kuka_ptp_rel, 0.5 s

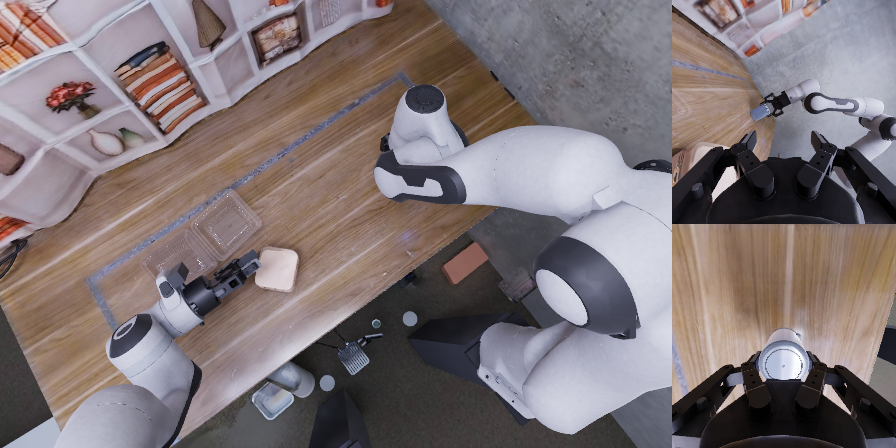R joints 4 17 -10 -133 6 149 33, 517 -306 79, -1 1 -100, -100 -2 1, 65. L joints 27 32 -14 -121 -74 89 43, 512 110 196, 0 -100 0, -45 0 89, 85. Camera 293 56 1042, 21 -15 -97, -59 -81 0

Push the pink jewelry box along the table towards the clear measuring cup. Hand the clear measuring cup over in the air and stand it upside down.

R: PTP_REL {A1 -0.06, A2 -0.07, A3 0.07, A4 -0.20, A5 -0.01, A6 0.43, A7 -0.19}
R: GRIP(84.8)
L: PTP_REL {A1 0.02, A2 -0.31, A3 0.01, A4 -0.26, A5 -0.10, A6 0.13, A7 0.13}
L: GRIP(84.7)
